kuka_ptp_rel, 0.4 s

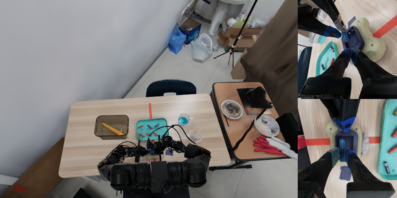R joints 32 29 -69 94 34 28 -61, 201 -10 75, -1 32 -95, 100 -2 -1, 9. L joints -20 -33 65 51 37 7 -56, 205 31 54, 8 -94 -34, -64 21 -74, 0. Camera -109 45 1244, 53 -2 -85, -4 -100 0

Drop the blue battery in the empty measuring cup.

R: PTP_REL {A1 0.12, A2 -0.04, A3 -0.01, A4 -0.07, A5 0.06, A6 0.03, A7 0.00}
R: GRIP(0.0)
L: PTP_REL {A1 0.01, A2 0.16, A3 -0.04, A4 -0.57, A5 -0.13, A6 0.50, A7 -0.50}
